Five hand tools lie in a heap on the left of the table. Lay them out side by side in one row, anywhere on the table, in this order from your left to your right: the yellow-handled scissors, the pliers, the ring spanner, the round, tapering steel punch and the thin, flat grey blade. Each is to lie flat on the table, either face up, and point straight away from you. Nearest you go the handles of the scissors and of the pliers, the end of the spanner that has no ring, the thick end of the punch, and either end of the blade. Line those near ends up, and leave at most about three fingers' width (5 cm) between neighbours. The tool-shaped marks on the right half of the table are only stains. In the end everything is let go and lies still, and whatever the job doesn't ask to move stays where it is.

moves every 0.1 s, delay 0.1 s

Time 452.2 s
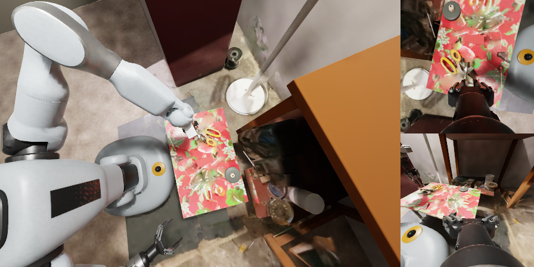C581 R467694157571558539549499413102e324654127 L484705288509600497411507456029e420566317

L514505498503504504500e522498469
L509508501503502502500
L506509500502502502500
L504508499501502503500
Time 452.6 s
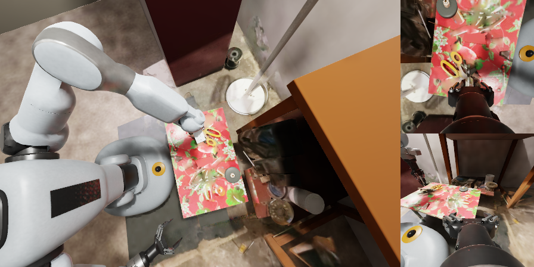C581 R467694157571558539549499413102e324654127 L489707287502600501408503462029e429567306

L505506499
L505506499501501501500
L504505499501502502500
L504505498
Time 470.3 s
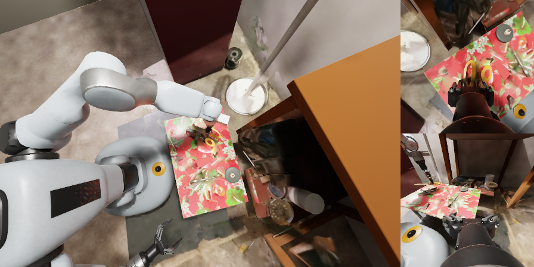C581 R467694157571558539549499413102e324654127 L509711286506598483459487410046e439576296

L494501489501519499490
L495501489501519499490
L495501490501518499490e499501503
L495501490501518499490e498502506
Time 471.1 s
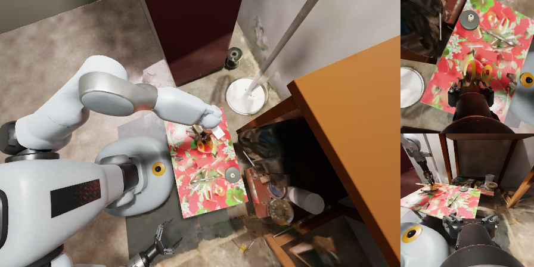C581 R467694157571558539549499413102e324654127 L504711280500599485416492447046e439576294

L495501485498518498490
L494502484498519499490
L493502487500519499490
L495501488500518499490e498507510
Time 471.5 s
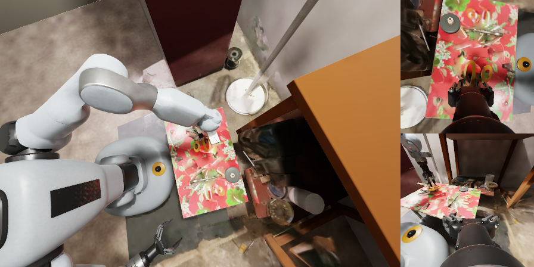C581 R467694157571558539549499413102e324654127 L502712275498599483405493469046e439577296

L494501489499519499490e497509515
L495501484497518499490
L494502485498519499490
L494502486499519499490e500507505
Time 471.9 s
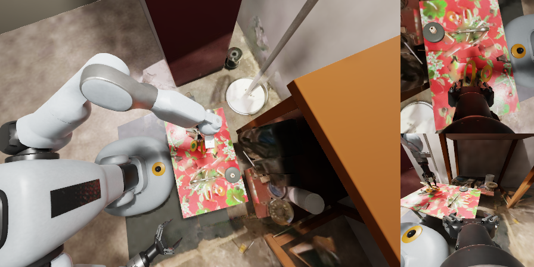C581 R467694157571558539549499413102e324654127 L501712272495599484400494496046e439578298

L494501488499519499490e499509510
L494501484497518499490
L494502485497518499490
L493502487498519499490
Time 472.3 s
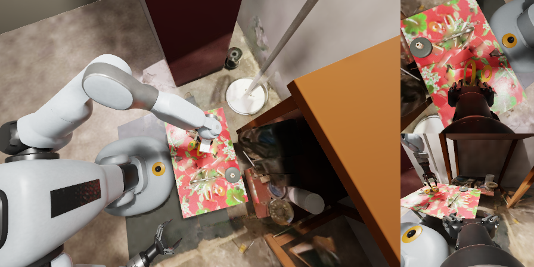C581 R467694157571558539549499413102e324654127 L499712268492598484403496524046e439580300

L493502487498519499490e500510506
L494501487498519499490e500512509
L494501484496518500490
L494501485497519500490
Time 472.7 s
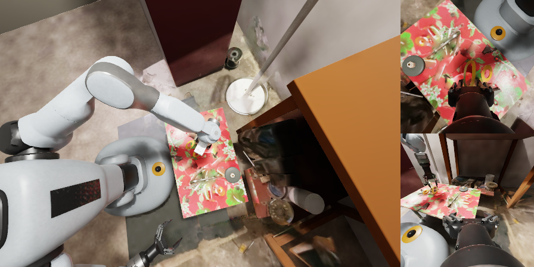C581 R467694157571558539549499413102e324654127 L496713264489598485414499550046e439583301

L494502487498519499490
L496501488497518498490e500511507
L495501488497519499490e499515510
L493502484496518500490
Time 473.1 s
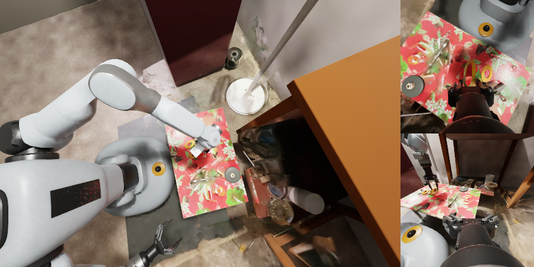C581 R467694157571558539549499413102e324654127 L495713260487598486431501573046e440584301

L494501484496518499490
L495501487497519499490
L494503487497519500490e501518507
L494504486496519500490e501524509
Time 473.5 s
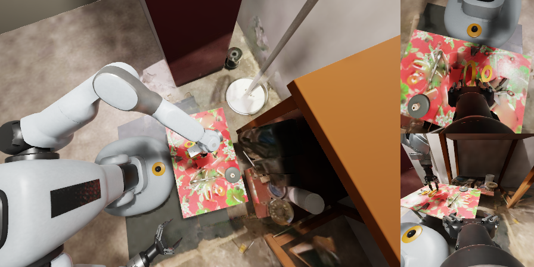C581 R467694157571558539549499413102e324654127 L492714255483598487458505591046e441589301

L497510488497511503490
L500514493500504505490
L501516496501503505490e507528493
L501513499501502504490e503529499
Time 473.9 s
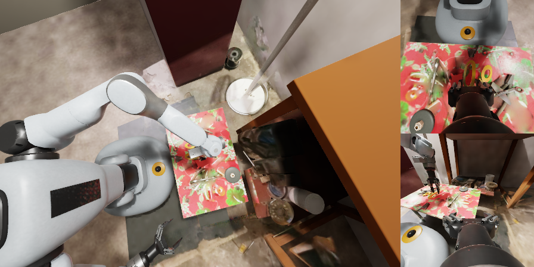C581 R467694157571558539549499413102e324654127 L491718252476596488469504595046e442596300

L501510496500501503490
L502507497
L501507497
L500507499e498515506
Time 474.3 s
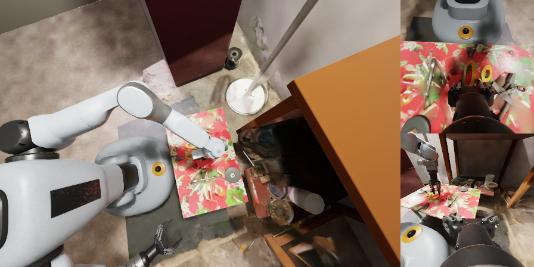C581 R467694157571558539549499413102e324654127 L491722252473596490470502595046e443604299

L500507499e498516506
L500507496
L501504498
L501501499
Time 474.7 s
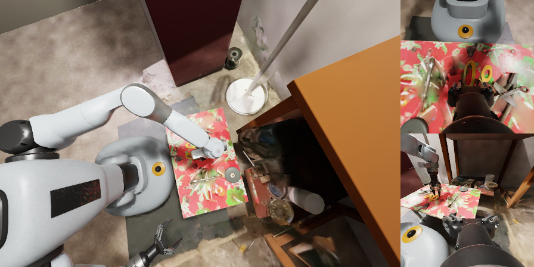C581 R467694157571558539549499413102e324654127 L490724252473596490471502596046e443608300

hold
L500501499500500500514
L500501499500500500510
L500501499500500500508
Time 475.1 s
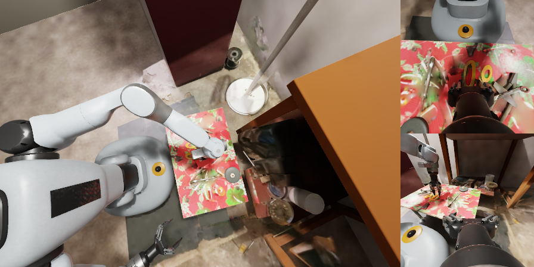C581 R467694157571558539549499413102e324654127 L491724252473596489470502595054e443608300

L500501499
L500501499
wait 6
L505482502500498500500
L510464505
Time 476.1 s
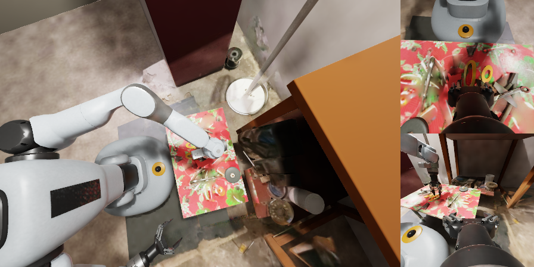C581 R467694157571558539549499413102e324654127 L490723251472595489469502595055e443606300

L511468511503491499470
L505484514506484499470
L497495516507483500479
L496497516506484500494
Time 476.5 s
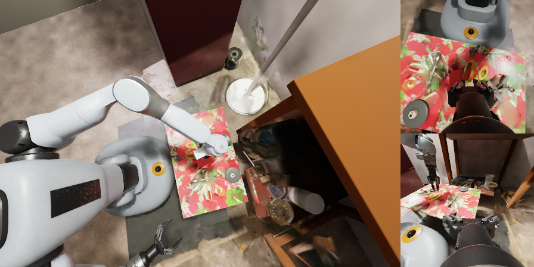C581 R467694157571558539549499413102e324654127 L494714255475596490454497589029e442601303

L497497515506484499500
L496498515506483499500
L495497514505483500500
L496497515505483500500
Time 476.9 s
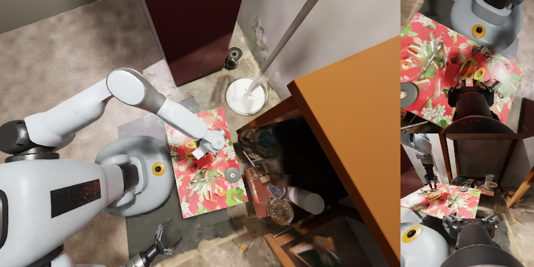C581 R467694157571558539549499413102e324654127 L493713262479597492431491571026e439597307

L497497516506483499500
L496497515506483499500
L496497514505483499500
L497498514504483499500
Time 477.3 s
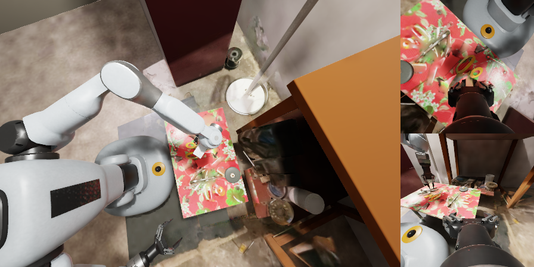C581 R467694157571558539549499413102e324654127 L492712268482598495414487550026e436595311

L496498514504483499500
L496497515505483499500
L496497514504483499500
L497497514504483498500
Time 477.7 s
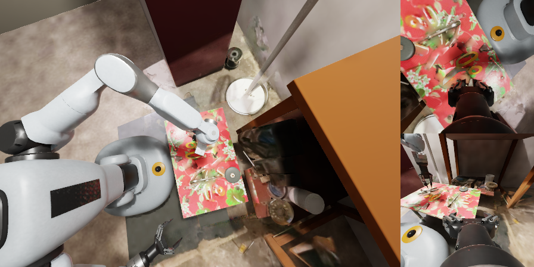C581 R467694157571558539549499413102e324654127 L491711273485599497405486528026e434593314

L497498515504483498500
L496497513504483498500
L496497514504483498500
L496497513503483498500
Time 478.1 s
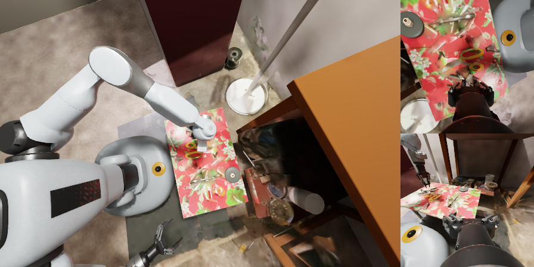C581 R467694157571558539549499413102e324654127 L490710279489599500401489501026e431592318

L497497513503483498500e493490505
L497497512503483498500e494488503
L497497516504483497500
L496498515503482497500
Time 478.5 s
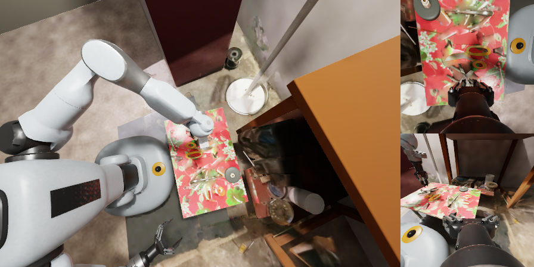C581 R467694157571558539549499413102e324654127 L489709285493600503404494471026e429587319

L496498514502482498500
L498496520505485498500
L497498515504491499500e503474481
L497503509503495500500e504486486
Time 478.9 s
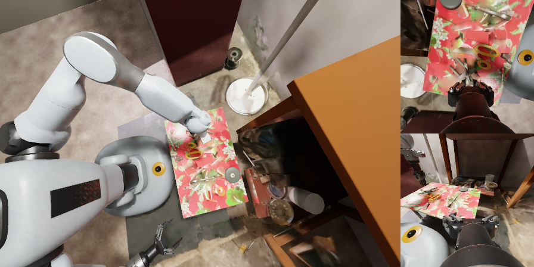C581 R467694157571558539549499413102e324654127 L489708288495600503412497452026e429578315

L499506505501496499500
L499507504501497499500
L497508502501497500500e506494488
L497508500500497501500e508491483
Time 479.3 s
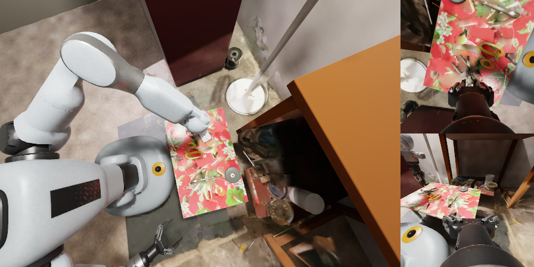C581 R467694157571558539549499413102e324654127 L489710290497600505415500447026e430576312

L499505505501497500500
L501505506501497499500
L500503503e503495491
L498502501e503494490
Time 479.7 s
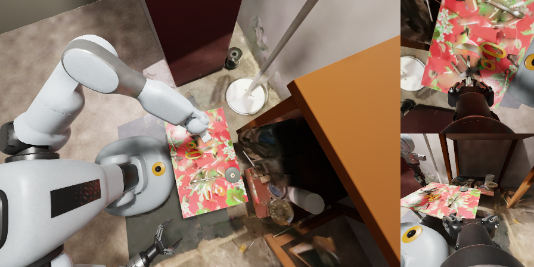C581 R467694157571558539549499413102e324654127 L488713289496600504418499443026e432574308

L500499504
L500499502
hold
hold
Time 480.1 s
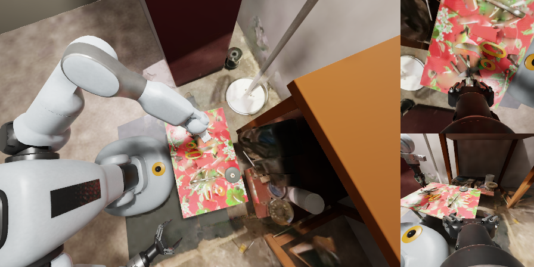C581 R467694157571558539549499413102e324654127 L488713290496600505417500444026e433574306

L503506496499499499500
L507512491498498499500
L505516490497498499500e510507488
L504515492e509504486
L501513502
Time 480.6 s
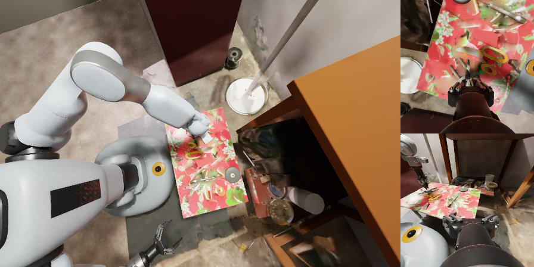C581 R467694157571558539549499413102e324654127 L490718286498600502419500442026e435576304

L500513502
L499508501
L499503500
L500501500500500500474
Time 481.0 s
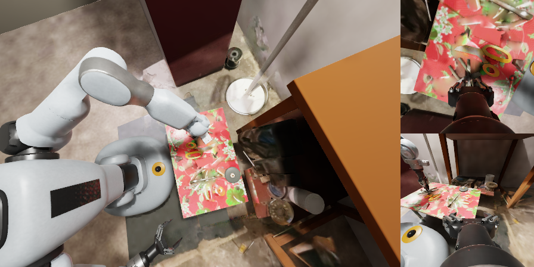C581 R467694157571558539549499413102e324654127 L491721287498600502419500442026e437578302

L500501500500500500474
L499501501500500500485
L499500501500500500489
L499500501500500500489
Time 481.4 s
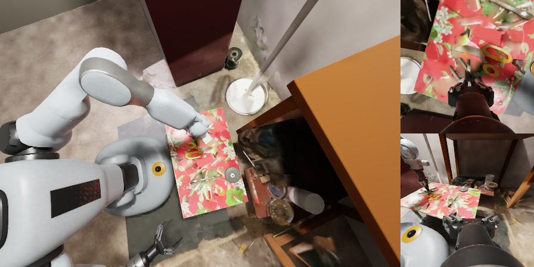C581 R467694157571558539549499413102e324654127 L491721287498600502419500442012e437578302

L499500501500500500489
L500493501
L500487501
L500473500e494477492
L499464500e490470491
L501475501
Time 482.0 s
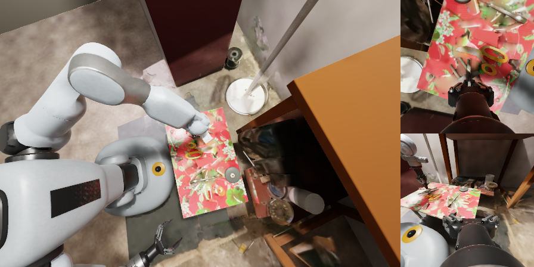C581 R467694157571558539549499413102e324654127 L491715287498600502419500442012e435573301

L501492500
L497501500
L498500500
hold
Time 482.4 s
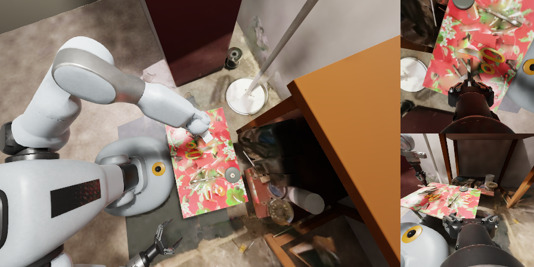C581 R467694157571558539549499413102e324654127 L491710287499600502419500442012e434569299

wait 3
L499501490499508500490
L500501480499516500490
L501501475499518501490
L503500475498518500490
L504500475498519499490e503504499
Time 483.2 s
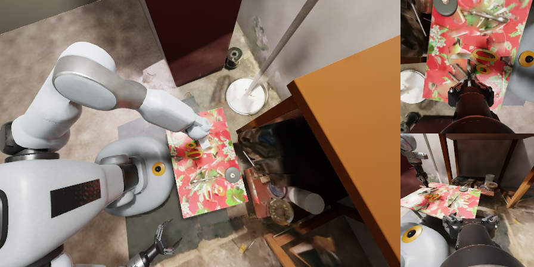C581 R467694157571558539549499413102e324654127 L491711279498600501407499464012e435569296

L502501476498519500490e502507503
L501502471497518500490
L502501473498518500490
L502500474498518500490e503509503
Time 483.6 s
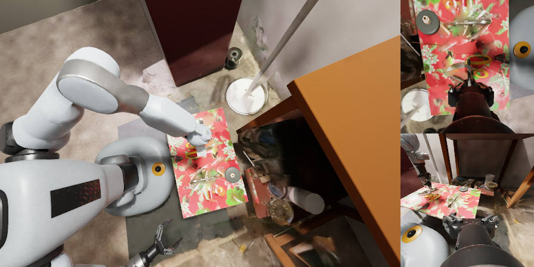C581 R467694157571558539549499413102e324654127 L492711270499600500400499491012e437571295

L502501475498518499490e502513510
L503501473497517499490
L502501472498518500490
L503501474498519499490e504512502
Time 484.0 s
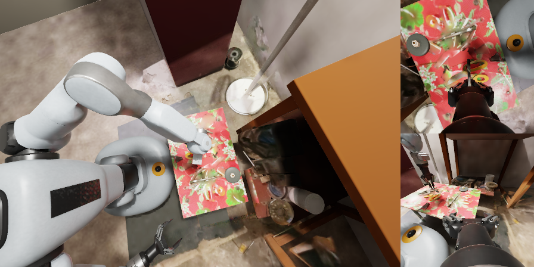C581 R467694157571558539549499413102e324654127 L493712261499600498402499518012e438574295

L503500475498519499490e503515508
L502500472497517500490
L503500472498518499490
L504501475498518498490e505513501
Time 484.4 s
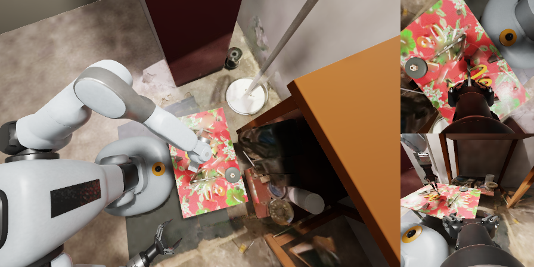C581 R467694157571558539549499413102e324654127 L494712251499600497410501545012e440578294

L503501476498518499490e504518506
L502501472497517499490
L503500472498518499490
L503500474498519499490e505515498
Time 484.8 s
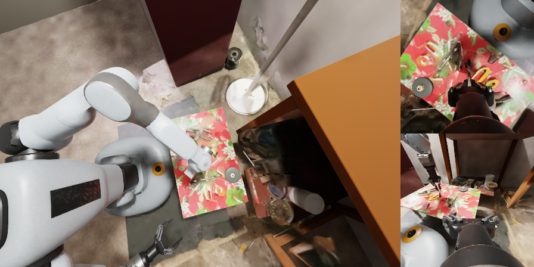C581 R467694157571558539549499413102e324654127 L495713243500600495423503564012e442582293

L504500476498518498490e504519503
L502500473497517499490
L502500473498518499490
L504500474499518498490e505517496
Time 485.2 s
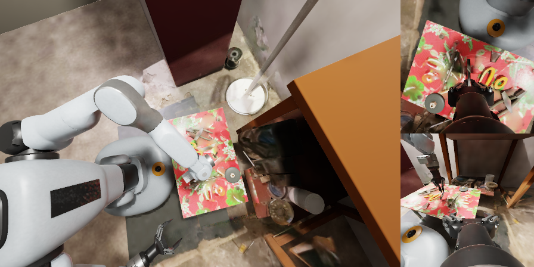C581 R467694157571558539549499413102e324654127 L496714233500600493444505583012e444587291

L504501475499518498490e504522500
L502502472497517499490
L502503474498517498490
L502509483498511498490e503522499
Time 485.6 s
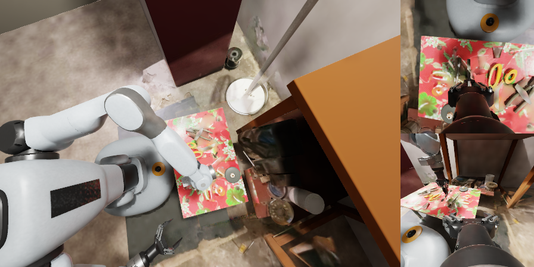C581 R467694157571558539549499413102e324654127 L498715222501600492472508596012e446594289

L501514492499504500490e502529506
L499515495499501501490
L501511495
L501508495499501500490
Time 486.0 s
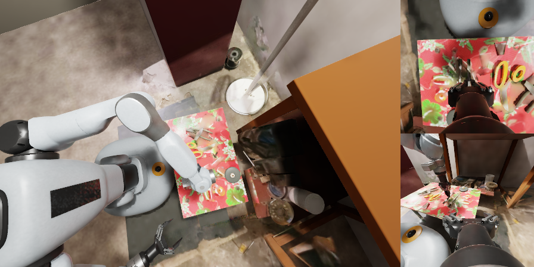C581 R467694157571558539549499413102e324654127 L498720220501600492476508597012e447602288

L501505498e499516506
L501504500e499517508
L500505497
L501505498
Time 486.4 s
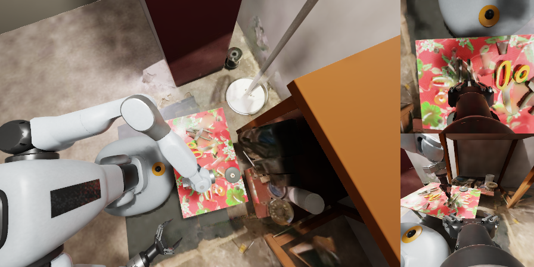C581 R467694157571558539549499413102e324654127 L497722220501600492477508597012e447606289

L502505499
L501506499
L501504499
Le499506503
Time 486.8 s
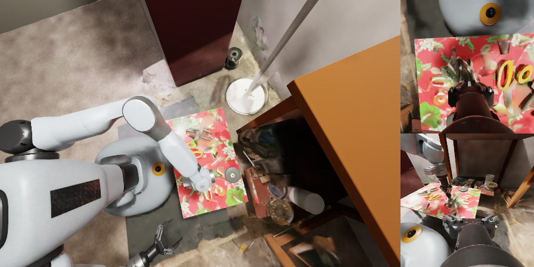C581 R467694157571558539549499413102e324654127 L498725220500600491477509597012e447608289

L501500500500500499514e499505503
L500499498499500500510
L500499499499500500507
hold
